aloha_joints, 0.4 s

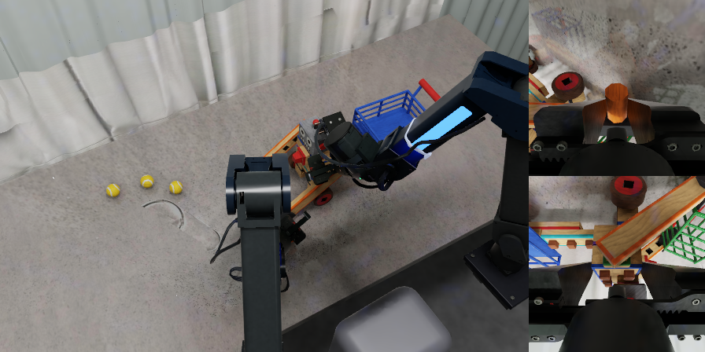R joints 32 105 40 15 27 27, 370 -119 135, 71 -7 -70, 10 99 0, 63. L joints -29 133 35 57 17 -42, 309 17 32, 44 -61 -66, 8 76 -65, 22. Camera -169 354 1037, 51 -29 -81, -51 -86 -1
[-0.498, 2.323, 0.603, 0.990, 0.303, -0.729, 0.26, 0.551, 1.838, 0.699, 0.268, 0.465, 0.479, 0.76]

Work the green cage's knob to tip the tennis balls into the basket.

[-0.505, 2.251, 0.583, 0.940, 0.299, -0.734, 0.00, 0.515, 1.813, 0.663, 0.292, 0.436, 0.443, 0.27]
